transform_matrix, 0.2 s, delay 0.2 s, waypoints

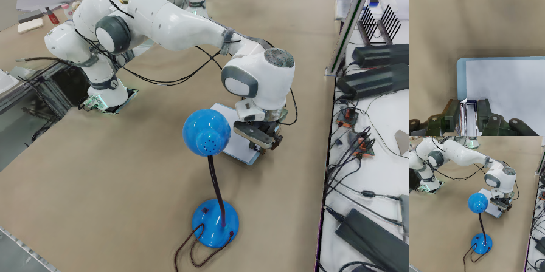R 772 -79 32, -6 2 -100, -97 23 6, 25. Camera 851 -542 648, -35 55 -75, 90 42 -12
matrix: -0.230 -0.971 -0.060 0.772 -0.973 0.229 0.020 -0.079 -0.006 0.063 -0.998 0.032; gripper: 0.025

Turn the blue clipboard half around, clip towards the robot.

matrix: 0.037 -0.998 -0.056 0.778 -0.999 -0.037 -0.001 -0.043 -0.001 0.056 -0.998 0.032; gripper: 0.015
